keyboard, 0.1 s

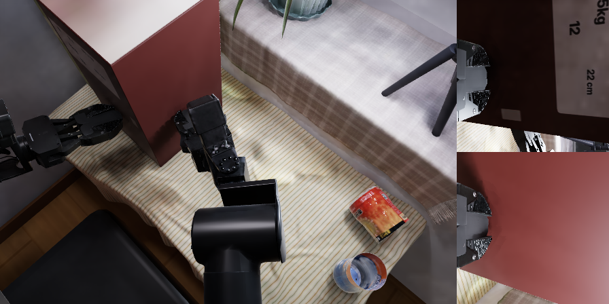R -83 612 367, -39 45 81, 90 -1 44, 0. L -236 600 350, 81 25 53, 55 0 -84, 0. Camera 768, 0 91 41, 100 0 0

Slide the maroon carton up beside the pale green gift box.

R> d3 r2 s4 q1 z41 L> a4 r1 s3 z41
